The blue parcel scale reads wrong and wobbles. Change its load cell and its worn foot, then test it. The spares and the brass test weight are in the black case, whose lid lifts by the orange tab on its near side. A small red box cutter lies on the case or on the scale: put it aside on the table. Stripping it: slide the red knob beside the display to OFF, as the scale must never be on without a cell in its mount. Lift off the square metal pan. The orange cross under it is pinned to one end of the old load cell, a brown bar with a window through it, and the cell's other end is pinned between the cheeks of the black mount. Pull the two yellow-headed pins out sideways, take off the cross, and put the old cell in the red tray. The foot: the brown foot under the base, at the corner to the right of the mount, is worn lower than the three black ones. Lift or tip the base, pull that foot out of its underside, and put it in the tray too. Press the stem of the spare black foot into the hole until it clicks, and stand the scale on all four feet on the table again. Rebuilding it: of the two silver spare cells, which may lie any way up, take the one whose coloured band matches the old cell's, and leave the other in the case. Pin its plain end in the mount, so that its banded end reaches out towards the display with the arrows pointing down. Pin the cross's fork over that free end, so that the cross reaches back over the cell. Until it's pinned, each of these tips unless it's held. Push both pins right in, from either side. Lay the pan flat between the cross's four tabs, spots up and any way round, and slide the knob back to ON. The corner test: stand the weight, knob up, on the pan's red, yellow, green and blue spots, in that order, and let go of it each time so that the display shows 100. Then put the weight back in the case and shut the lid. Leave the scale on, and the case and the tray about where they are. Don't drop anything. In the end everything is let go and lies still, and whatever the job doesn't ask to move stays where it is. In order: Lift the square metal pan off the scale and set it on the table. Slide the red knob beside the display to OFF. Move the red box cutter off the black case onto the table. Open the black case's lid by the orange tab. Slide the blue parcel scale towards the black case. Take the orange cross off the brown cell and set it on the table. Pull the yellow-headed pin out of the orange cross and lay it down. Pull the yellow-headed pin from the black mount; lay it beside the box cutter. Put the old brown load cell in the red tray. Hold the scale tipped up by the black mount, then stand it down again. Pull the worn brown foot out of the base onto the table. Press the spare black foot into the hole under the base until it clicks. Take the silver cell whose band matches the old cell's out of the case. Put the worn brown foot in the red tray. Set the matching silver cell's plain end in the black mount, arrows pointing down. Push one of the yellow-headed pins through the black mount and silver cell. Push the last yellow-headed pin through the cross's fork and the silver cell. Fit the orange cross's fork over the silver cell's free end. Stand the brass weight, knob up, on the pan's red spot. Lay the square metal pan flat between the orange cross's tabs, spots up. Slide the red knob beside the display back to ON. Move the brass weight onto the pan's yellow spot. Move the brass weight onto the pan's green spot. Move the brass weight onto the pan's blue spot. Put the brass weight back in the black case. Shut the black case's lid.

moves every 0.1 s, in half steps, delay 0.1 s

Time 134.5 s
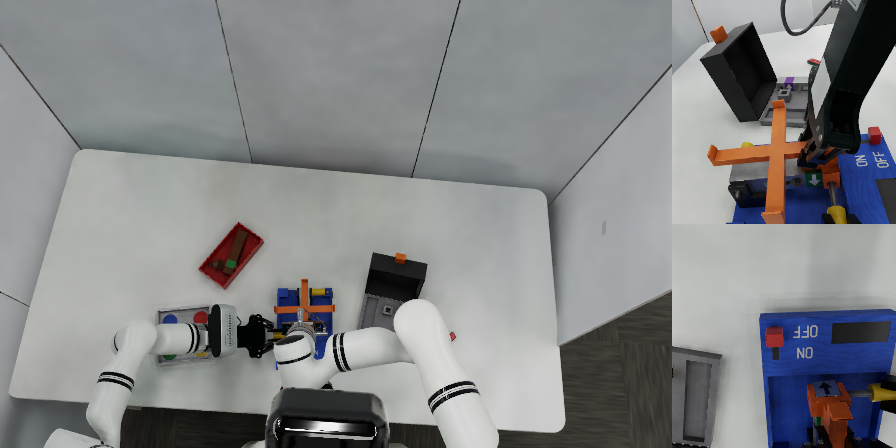C568 R485806320499592538400501496014e536712295 L472812314573566517504520402015e405742249

L514498501
L512498499
L516498499
Re492486502 L516498499
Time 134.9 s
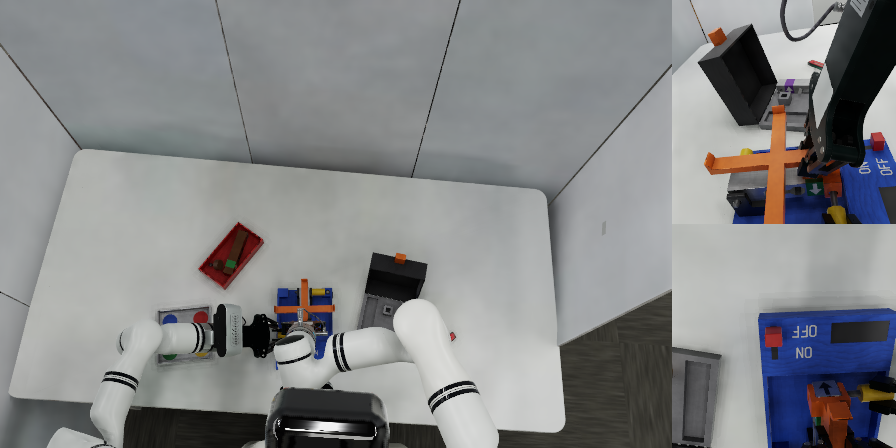C568 R485806320499592538400500496014e535711295 L475812314573566517504520402015e406743250

Re492484502 L516498499
L518498499
L518498499
L512498499
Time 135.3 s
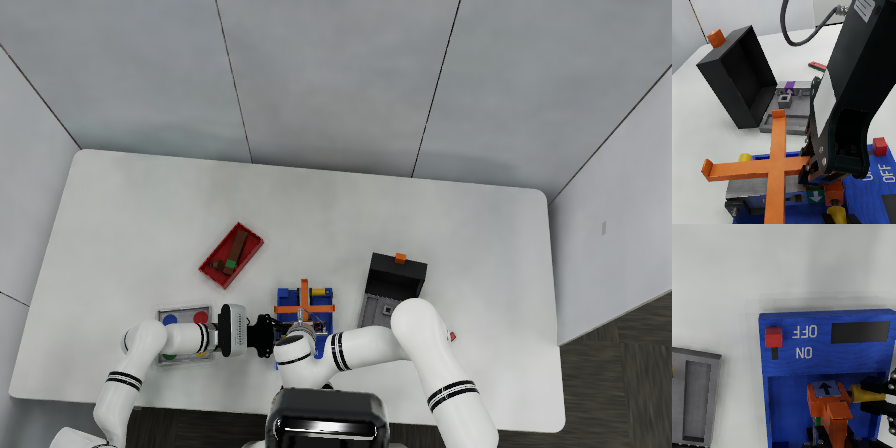C568 R485806320498592538400500496014e535709295 L477812314573566517504520402015e406743250

L506500500
hold
hold
hold
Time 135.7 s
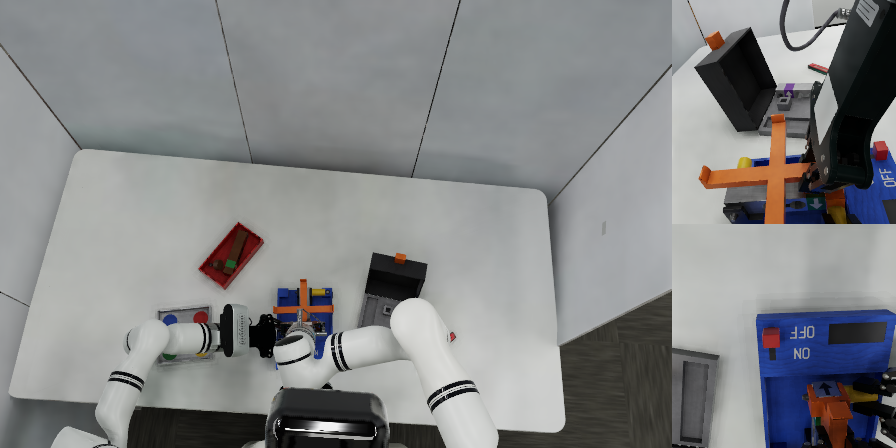C568 R485806320498592538400500496014e535709295 L478812314573566517504520402015e407743250

hold
R500500500500502500518 L502498500500502500514
R500500500500502500518 L502498500502502500511
R504502502500500498514 L500500500500500500507
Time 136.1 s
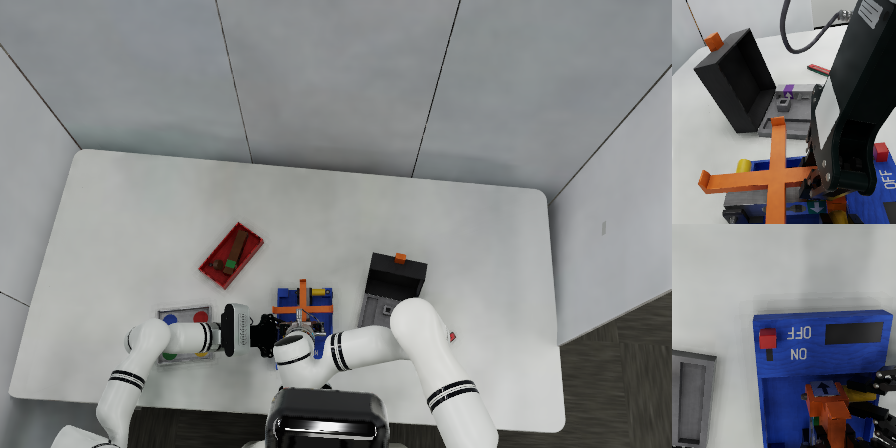C568 R484805319497592538400499496022e535709295 L478812314574566516503521402021e407744250

R508502504
R506502502
R504502500
hold
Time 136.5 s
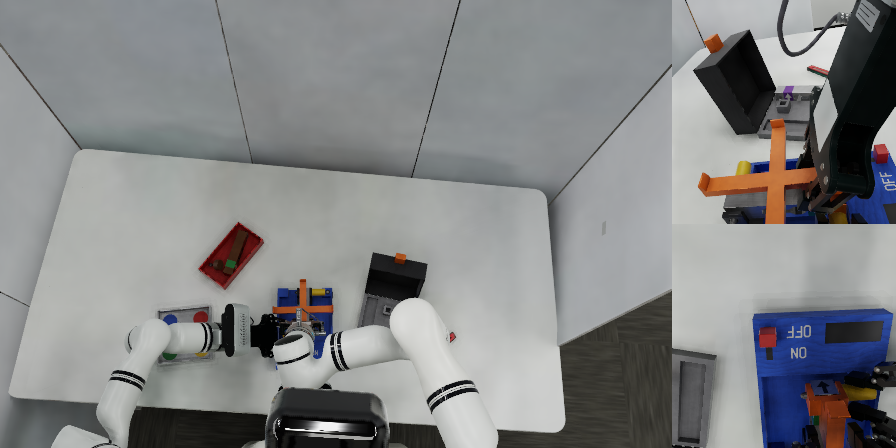C568 R484805320498592538400499496030e535709295 L478812314574566516503521402025e407743250

R508474490 L472484495
R513448479498502500500 L445466488500500502500
R533452485500506500500 L427474487496496508500
R556468494500510500500 L425488483494496510500
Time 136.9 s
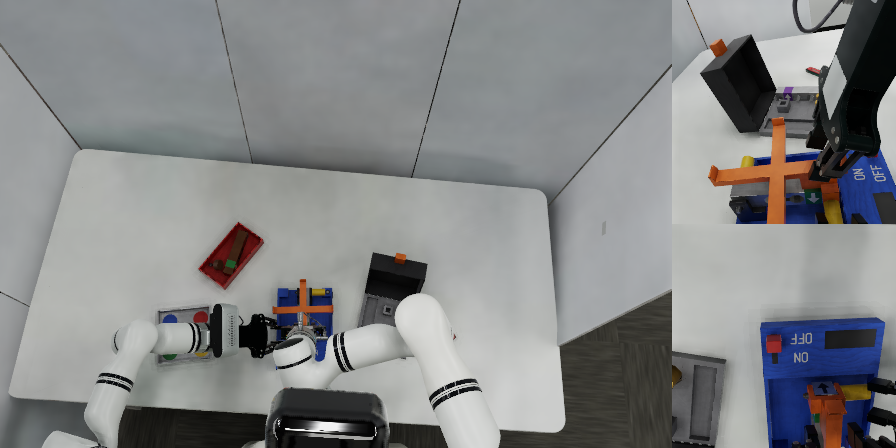C568 R486800316498593537400499497030e537706297 L472808312573566516504520402025e403741248

R562476493498510500500 L427492485494498510500
R564486499498512500500 L427496485492496510500
R568496499496512500500 L427498485493496512500
R572500501496512500500 L427500483493496512500
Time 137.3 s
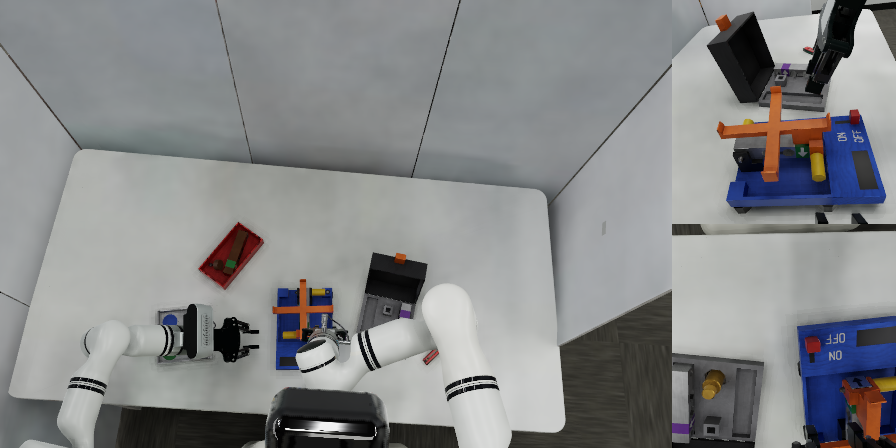C568 R498796314501594535400499504030e546703299 L457806309567572515505516401025e396736245

R572502501498512500500 L427500485495496512500
R570502501498512500500 L425500485493496512500
R568502501498512500500 L427498485493496512500
R568502501498512500500e566514491 L427500485493496512500e484482493
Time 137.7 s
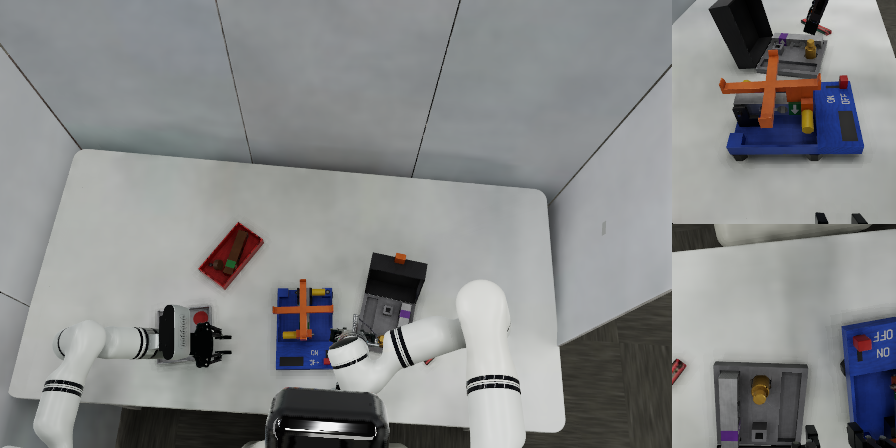C568 R513796313503594533401500511030e558703300 L443806306561579513506511401025e391732244

R566506499496512500500e567518487 L427500483493496512500e486484495
R566508499496512500500 L427500483493496512500
R542516500500508500500 L427500483493498512500
R522526501 L425500483493498514500
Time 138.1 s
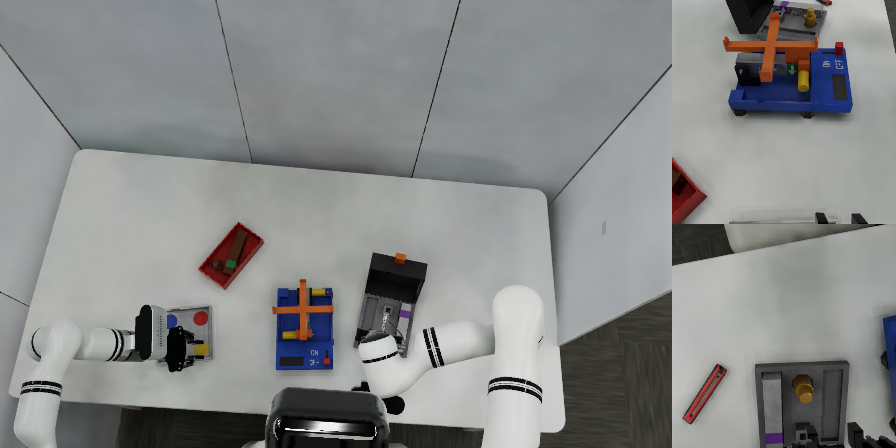C568 R525798312506595531402500519030e569705298 L428806303553584510509507401025e388728243

R508530498 L427498485493496512500
R504518500 L431498487495496512500
R498504498e510518492 L441500489494496510500
R498500500e508518492 L454500490496498508500
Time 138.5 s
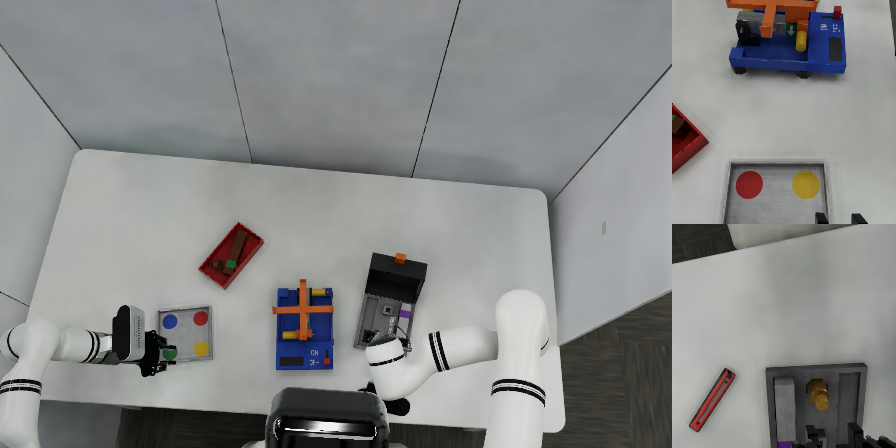C568 R528802312506595531402500520030e572708297 L414807300546589507511503401025e384723243

L462500494496498506500
L470500495498498504500
L480506497498500504493
L488512499498500502493
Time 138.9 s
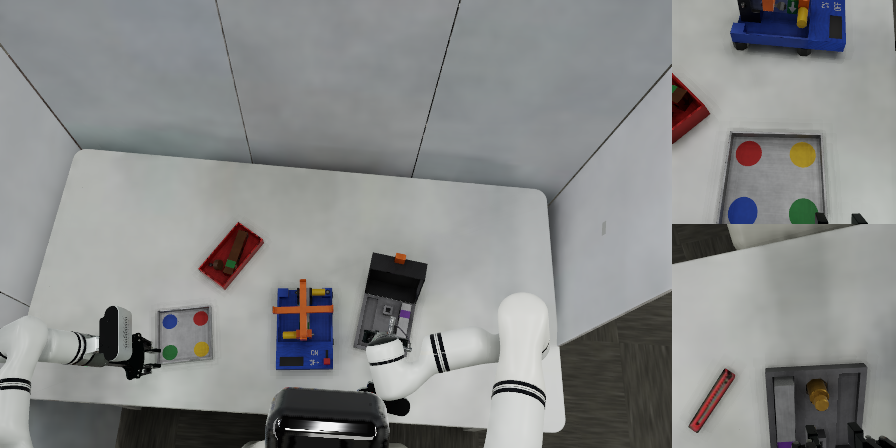C568 R528802312506595531402500520030e572710296 L407807299542591506512501401024e383722244

L492512500500500502495
L496510500
L496510500
Re506512494 L496512498
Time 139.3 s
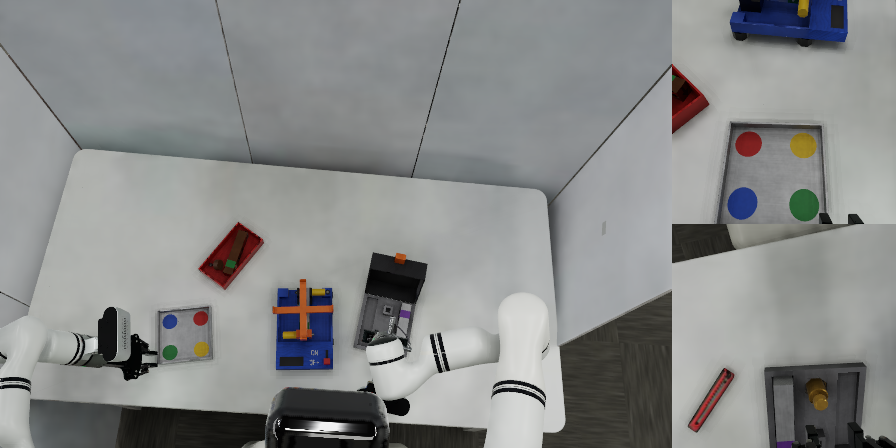C568 R528802312506595531402500520030e572710296 L405809298541591506513501401019e383722244

Re506512494 L496512500
L498508502
L500504502
hold
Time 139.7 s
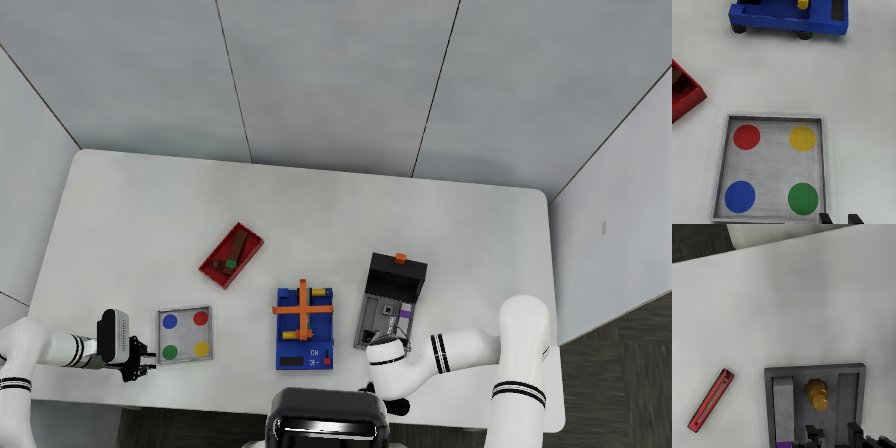C568 R528802312506595531402500520030e573711295 L404811298541591506513500401019e384723244

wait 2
R498524500 L516518503498500502500
R500550500 L532536505
R500554498 L540540506
R498546500 L532536505
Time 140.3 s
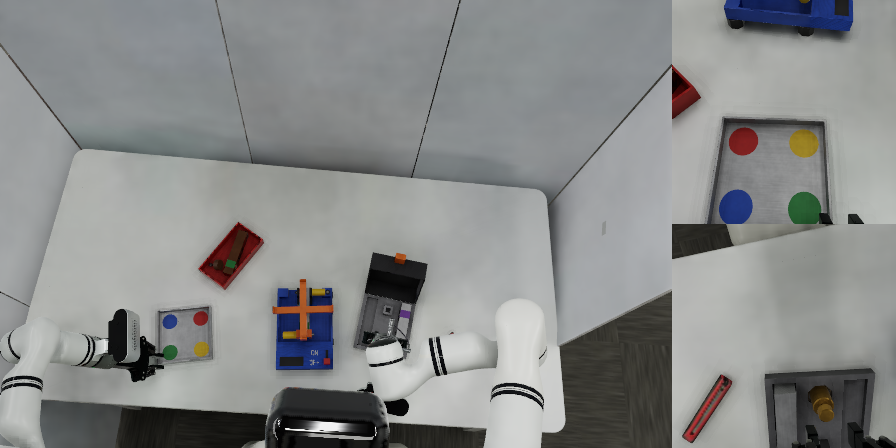C568 R528808313506595531402500520030e573715294 L408816299540592505513500401019e386725245

R498538504e505540480 L524532505
R498534504e507540478 L518530503
R500520500498502500476 L510516502500500500482
R498506498498500502476 L504504502500500500482
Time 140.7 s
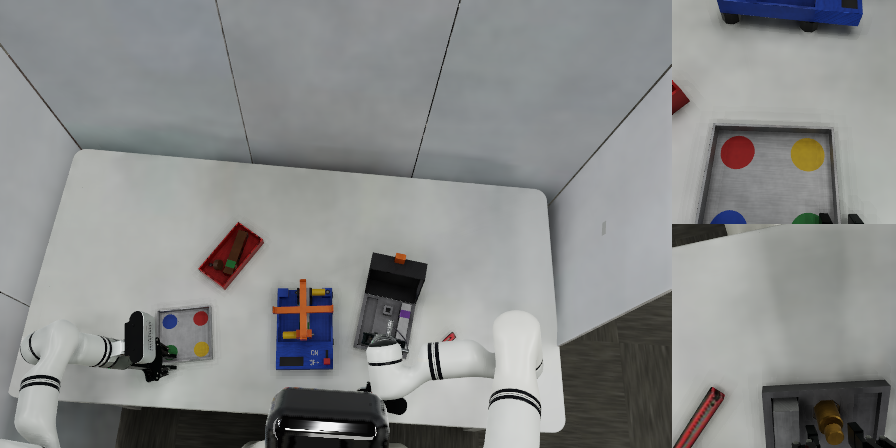C568 R528816314506595531402500520025e573721291 L412822299540592505513500401013e388729246

R498500500498500502487 L500500502502500500492
R500500500500500500493
R500500500500500500493
R500500500500500500493
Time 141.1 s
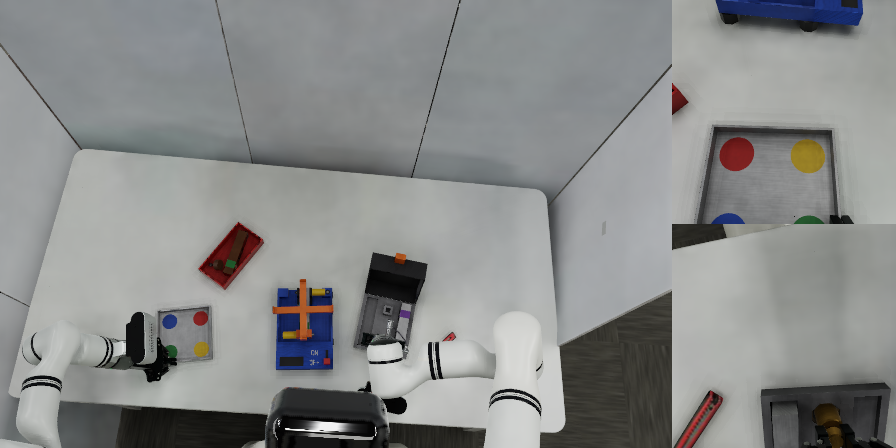C568 R528816313506595530402500520015e573721291 L413823299540592505512500401002e388729246

R500488500 L506470502
R500474500 L510440502
R500478504 L502452502
R502462504 L526452503498502500499
R502440502e506480508 L560434507
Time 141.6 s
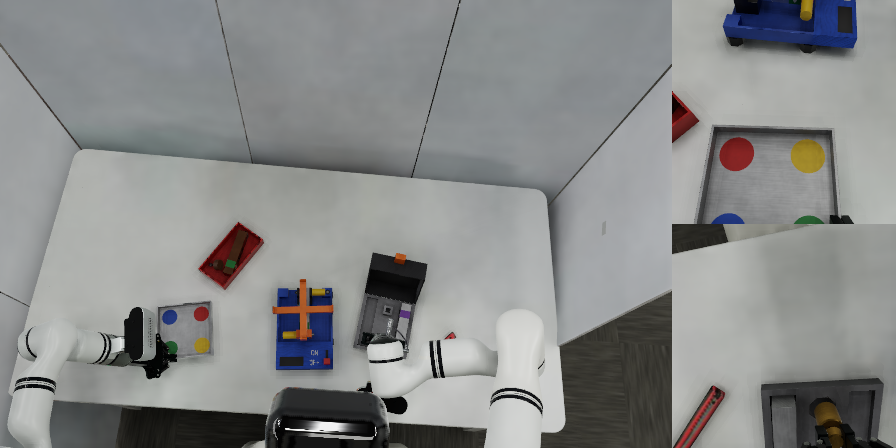C568 R528812313506595530402500520015e574720291 L415814300540591505513500401002e386726245

R502448506e506484506 L569438513502506500499
R506466504 L556456510502506502499
R504470502 L552464510
R502480504 L532478507e507508514
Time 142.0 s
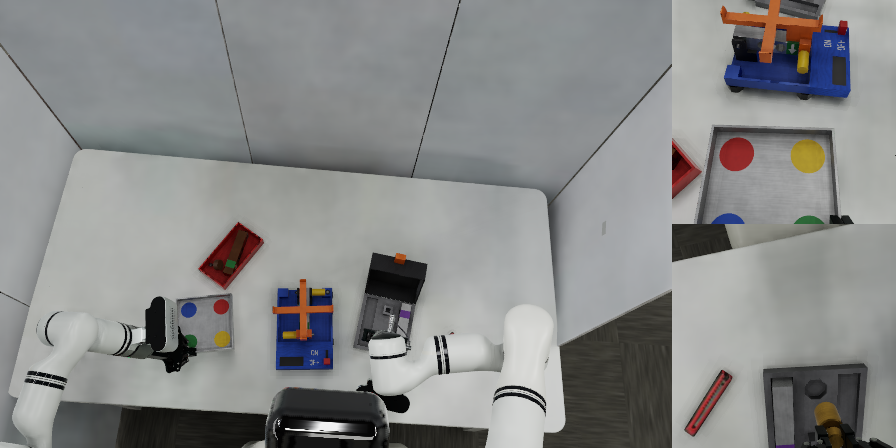C568 R528803313506595530402499520015e575716293 L429803302541591505512500401002e386725247

R502494504 L534478506e511510518
L552472508500504500499
L569464513502506498499
L538480506
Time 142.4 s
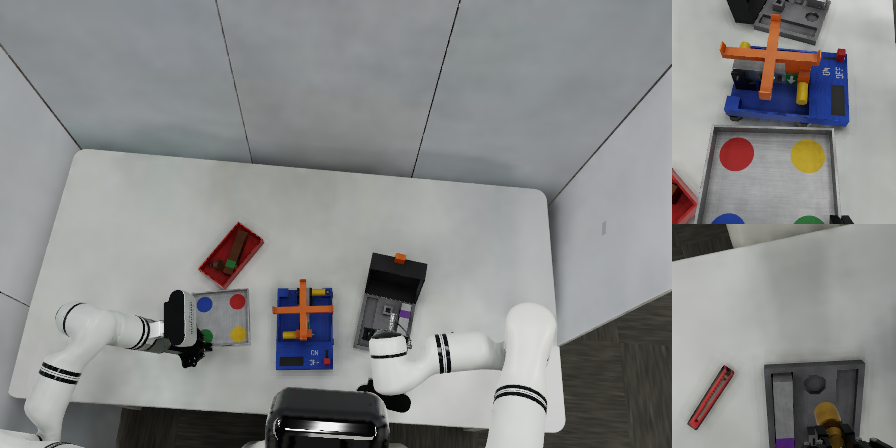C568 R528802313506595530402500520015e575715293 L438797304540591504511500401002e387726251

L540486508
L556486510500504500499
L575478513502508498499
L542488508
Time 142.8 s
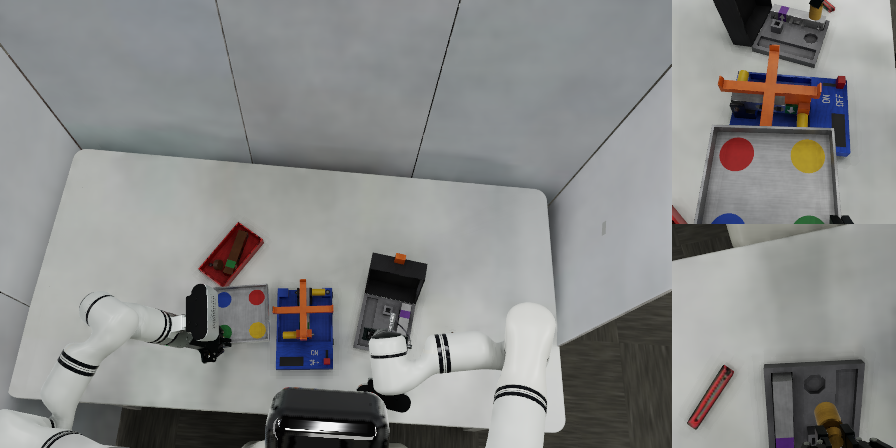C568 R528801313506595530402500520015e575715293 L449794305541591503509500400002e390728257

L544494508
L558498509
L577494513502506500499
L546496510
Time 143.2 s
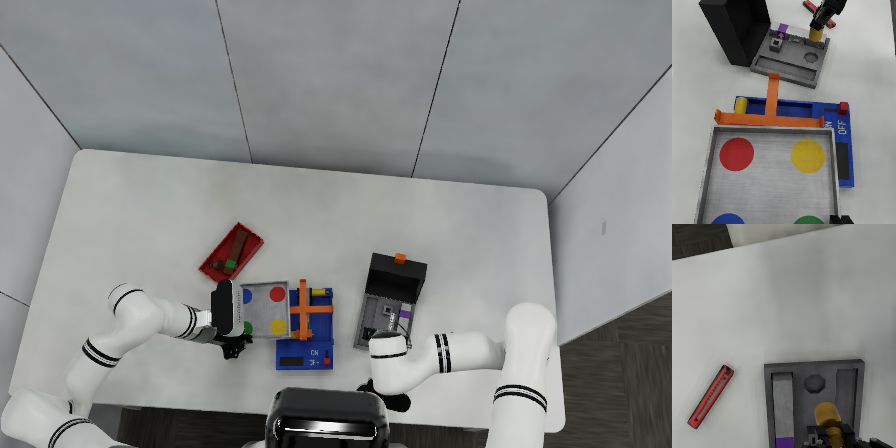C568 R528801313506595530402500520015e575715293 L460793307540591503508500400002e395730264

L542498508e531516523
L544502508e535518524
L552498508
L540500506500504498499
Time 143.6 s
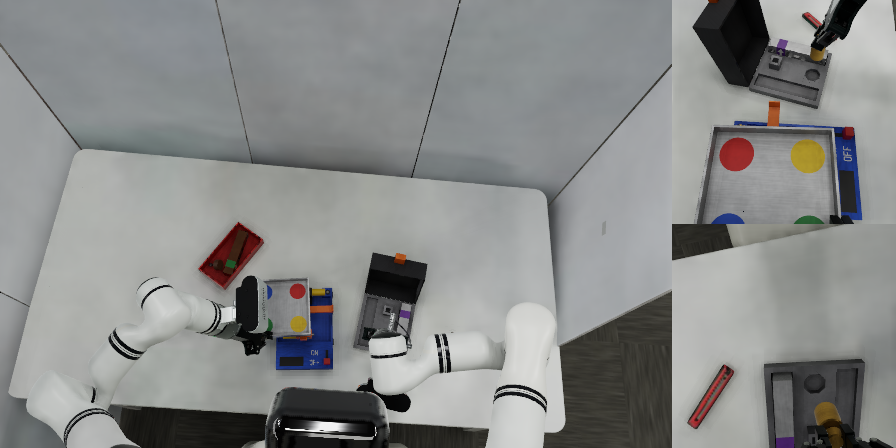C568 R528801313506595530402500520015e575715293 L469793309540591503506500400002e401732270

L532500505
L520500503
L516502503
L512508503
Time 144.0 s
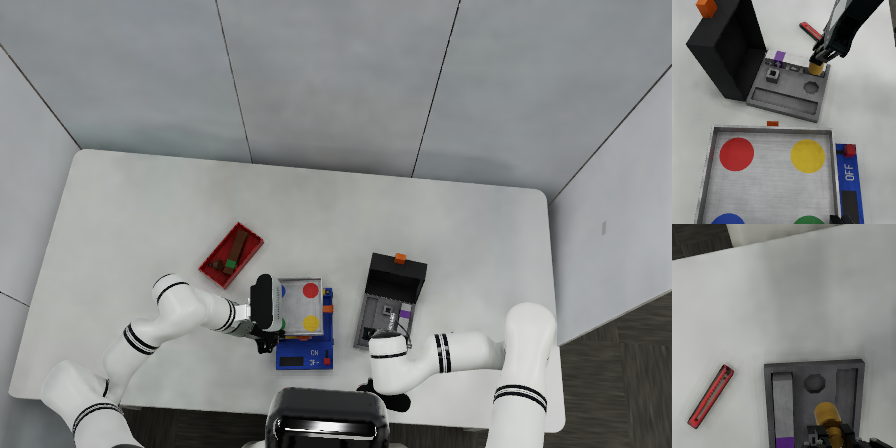C568 R528801313506595530402500520015e575715293 L474793310541591502505500400002e405733273

L514506503
L512506503
L512504503
L512504503
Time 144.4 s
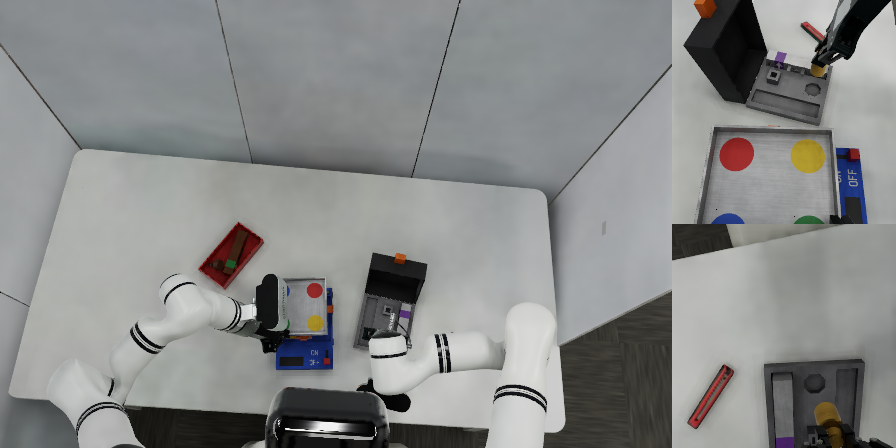C568 R528801313506595530402500520015e575715293 L477794310541591502505500400002e407734274

L512504503
L510504502
L506502502
hold
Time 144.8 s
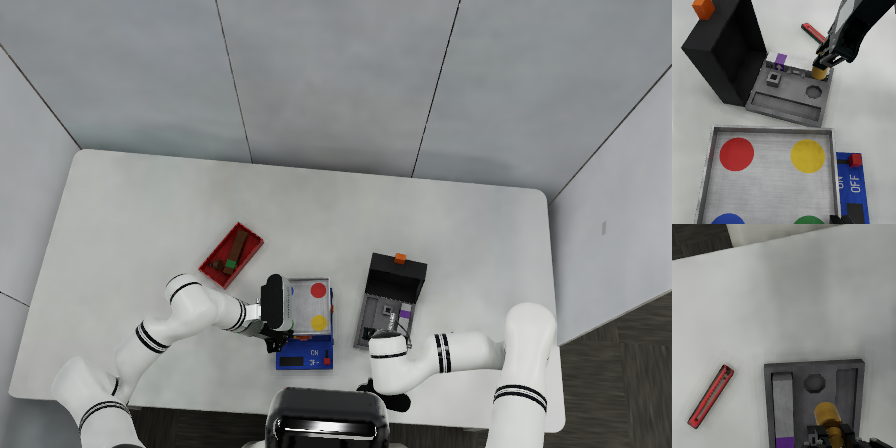C568 R528801313506595530402500520015e575715293 L478795310541591502505500400002e408734274

hold
hold
L500508502
L500518500
L498518498
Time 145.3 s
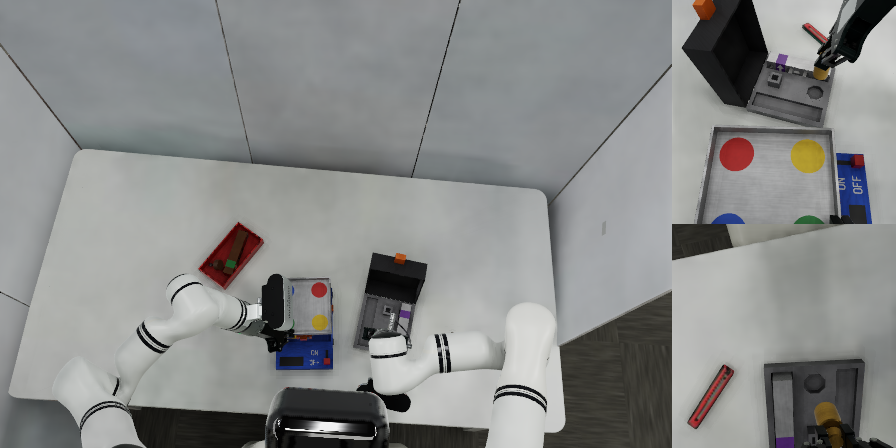C568 R528801313506595530402500520015e575715293 L479797311541591502505500400002e408735274

L500514500
L500514500
L500514498
L500508498500500502517
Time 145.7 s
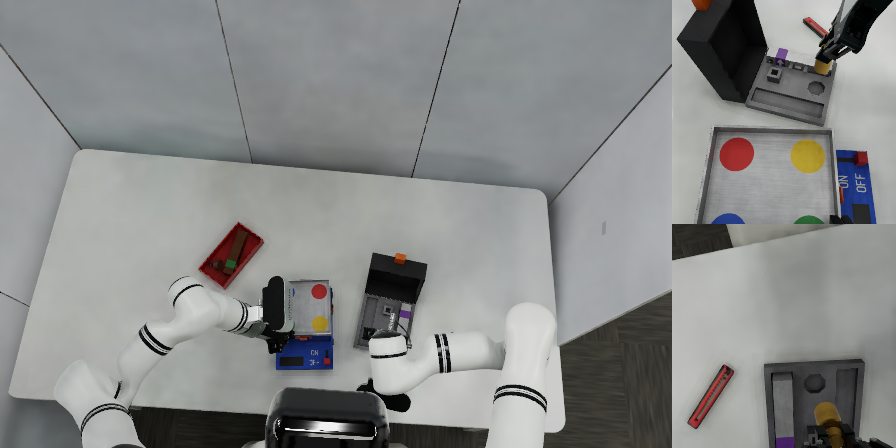C568 R528801313506595530402500520015e575715293 L479800311541591502505500400002e408736273

L500502500500500500517
L500500500500502500512
hold
hold
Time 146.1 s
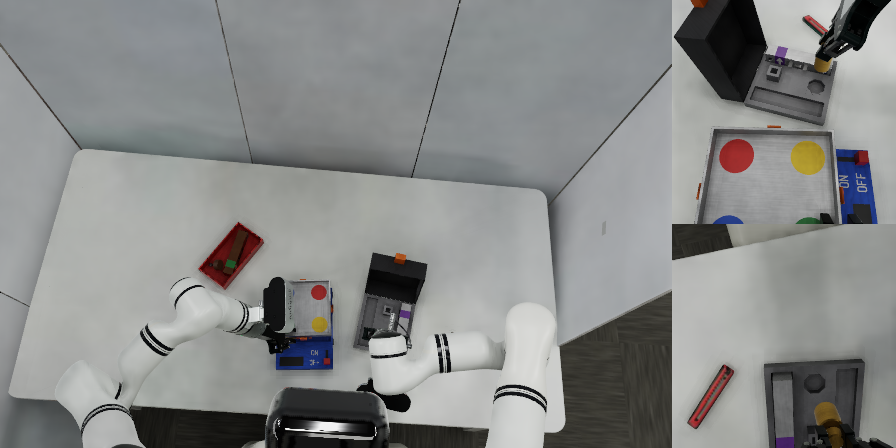C568 R528801313506595530402500520015e575715293 L479800311541591502504500400017e408736273

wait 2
L490478490502500496500
L483454483506500494500
L494474464511502485488
L512502449515504475488
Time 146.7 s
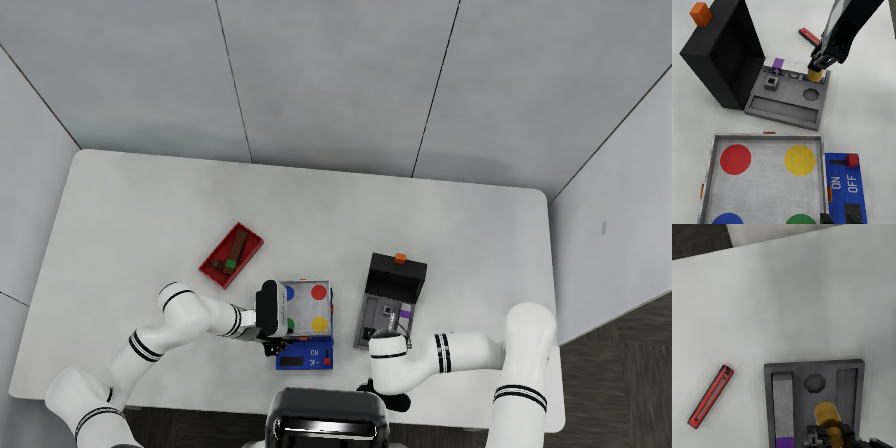C568 R528801313506595530402500520015e575715293 L478795308545589505503504400014e405736268

L524522443517500479495
L536528450519498485500
L533520467516498489500
L525520479514496495500e529520427
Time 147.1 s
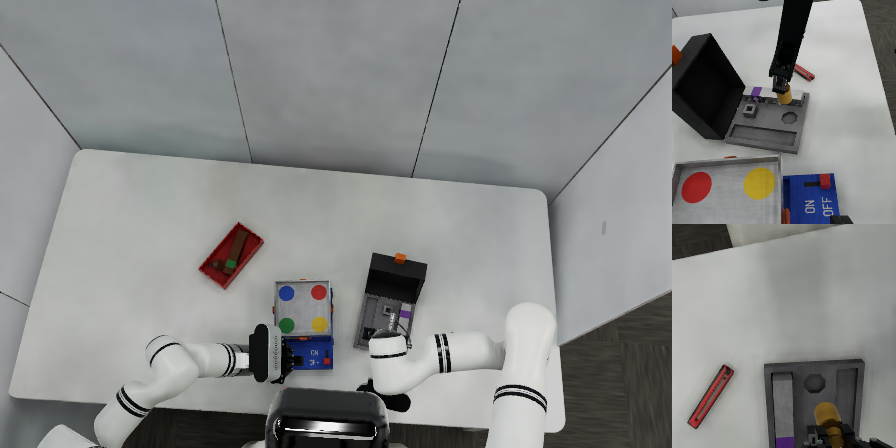C568 R528801313506595530402500520015e575715293 L483798298556581515501517402002e403741247

L527520483516498499500
L529518485514498499500
L522514491512496501500
L516510493508496502500
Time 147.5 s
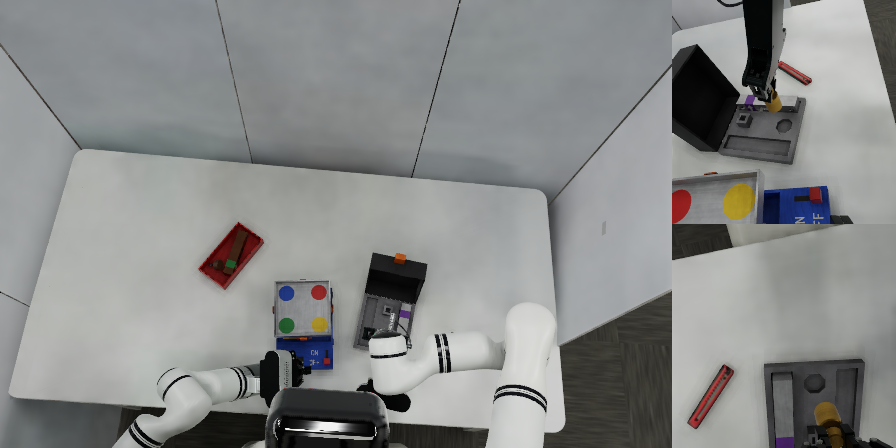C568 R528801313506595530402500520015e575715293 L488803294556579524502528404002e408744234

L516506495506498500500
L512506497506500500500e499498488
L510506496506500500500e496496490
L504508498
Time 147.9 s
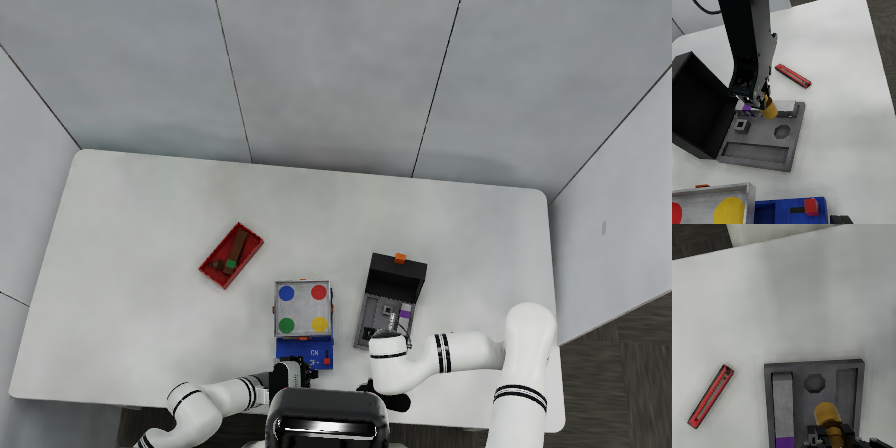C568 R528801313506595530402500520015e575715293 L492804293556578528502532405002e411745230

L504508496504498502500
L506506496
L510504498504498500500
L506502500
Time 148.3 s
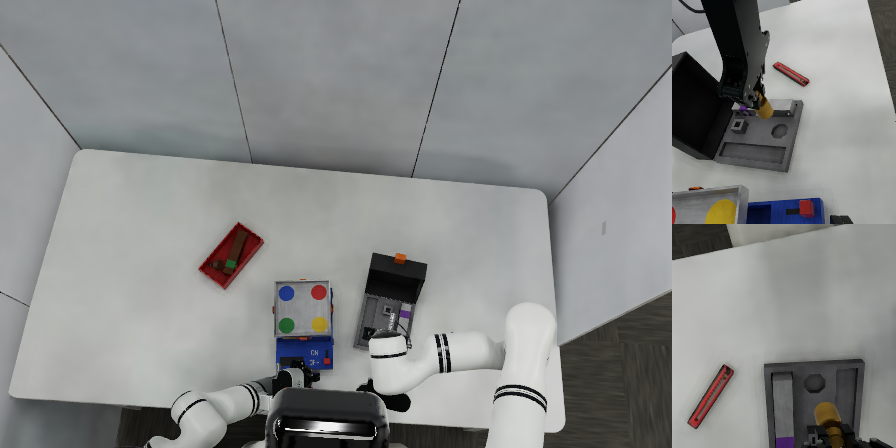C568 R528801313506595530402500520015e575715293 L493806292554578530502535406002e412745227

Le492496502
Le490498506
hold
hold
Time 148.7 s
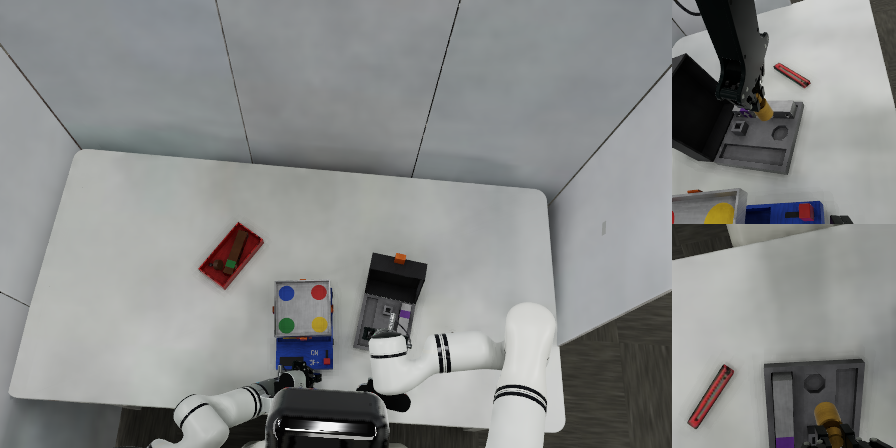C568 R528801313506595530402500520015e575715293 L493806291555578531503535407002e412745227

hold
L512518509
L525534517
L529532517
L529522519
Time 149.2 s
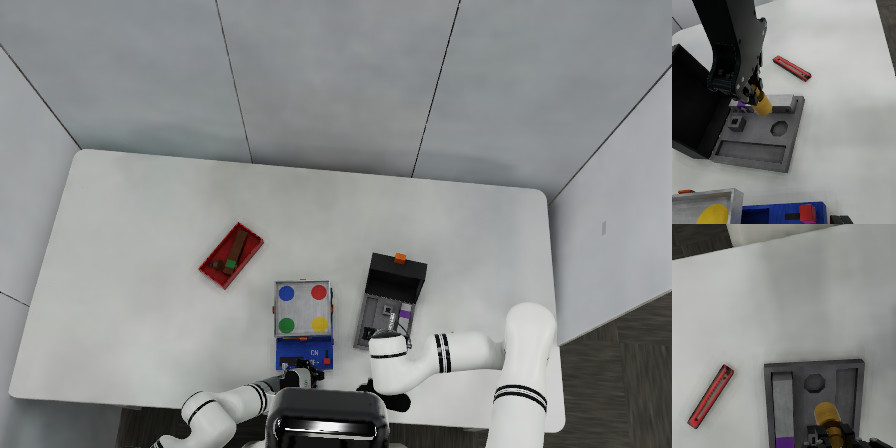C568 R528801313506595530402500520015e575715293 L495811293554578531503535406002e414746229

L519514521e499506530
L511504524e492502536
L503500524
L499500524
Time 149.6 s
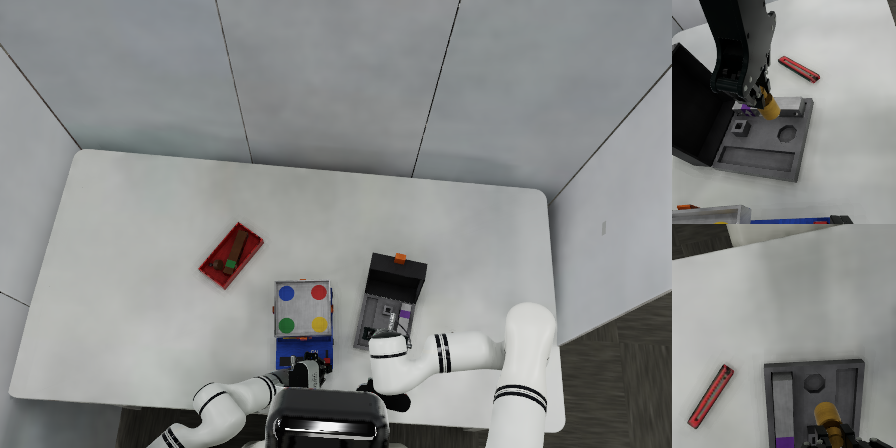C568 R528801313506595530402500520015e575715293 L499814297554578531503536407002e415747235

L499498526
L499500524
R480480511500490500490 L490486490e474490505
R461460524500478500490 L478472461e463482476
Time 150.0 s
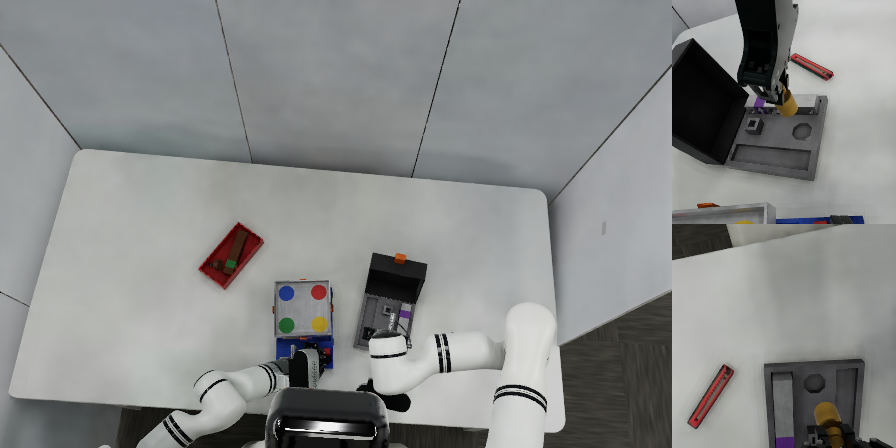C568 R527801314505595530402500518015e574715294 L498813302555577532503536407002e414747239

R469470521502484500490 L477482467
R469472519500484500490 L457492480492500498500
R457464522498476500490 L441484481486500495500
R451456528500474502490 L429484485486502497500
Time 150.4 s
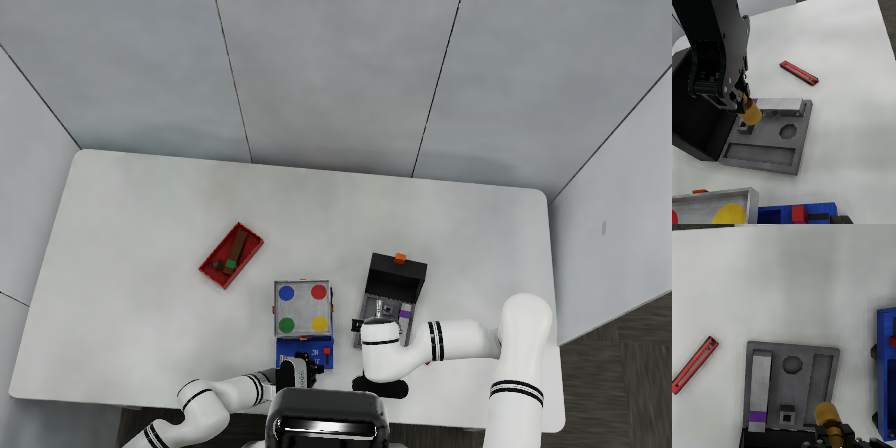C568 R520794318501595531400500504015e571709296 L492808296557577529504532405002e406743237

R455468526500476500490 L432486491486502495500
R453478528502476500490 L426486499486502495500e431440523
R451480526500474500490 L422488501484502495500
R468490509498484502490 L454494502488500497500
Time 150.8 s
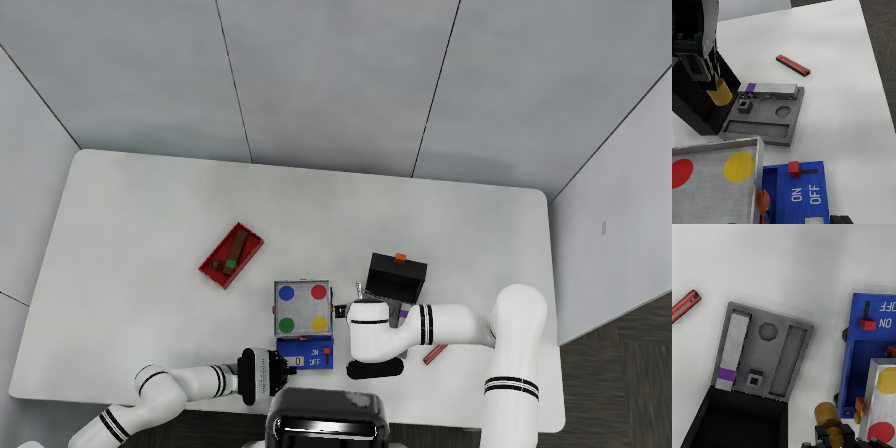C568 R511787325496595531401501485015e567704299 L479805294561577519503522403002e392732241

R468498511500486502490 L454490508490498494500
R459504520500478500490 L444482510487502489500
R449502524500474500490 L425482519485498489500
R466502509498486500490 L460488508490498492500
